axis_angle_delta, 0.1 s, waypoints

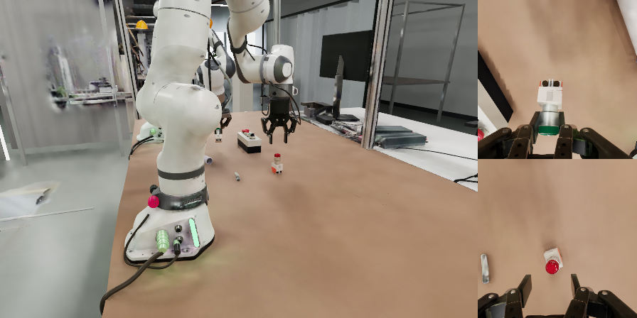R 412 -166 132, 0 0 -100, 99 -11 0, 56. L 249 199 99, 11 39 -92, -98 18 -4, 28. Camera -50 -1213 454, 26 91 -33, 96 -28 -1

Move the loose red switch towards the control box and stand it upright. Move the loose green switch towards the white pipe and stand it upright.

right position: 0.0 0.0 0.0; rotation: -0.14 -0.21 -0.97 0.6; gripper: 5.6
left position: -0.6 0.3 -1.4; rotation: 0.99 0.10 0.05 11.9; gripper: 0.0
